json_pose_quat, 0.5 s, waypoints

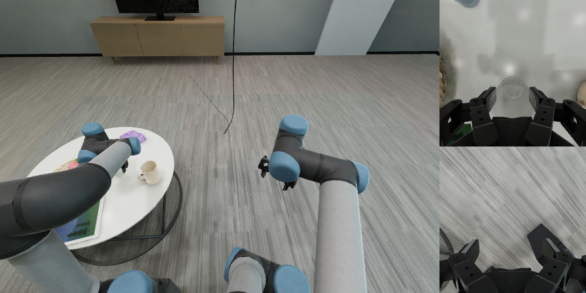R 323 -248 252, -1 -1 -100, -67 -74 1, 85. L 527 495 75, -1 0 -100, 14 -99 0, 47. Camera -90 -20 881, 70 -2 -72, -3 -100 0
{"right": {"position": [0.323, -0.248, 0.252], "rotation": [0.005, 0.933, -0.361, -0.003], "gripper": 0.085}, "left": {"position": [0.527, 0.495, 0.075], "rotation": [0.001, 0.998, 0.068, -0.005], "gripper": 0.047}}

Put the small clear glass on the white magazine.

{"left": {"position": [0.317, 0.586, 0.076], "rotation": [0.000, 0.974, 0.226, -0.001], "gripper": 0.007}}
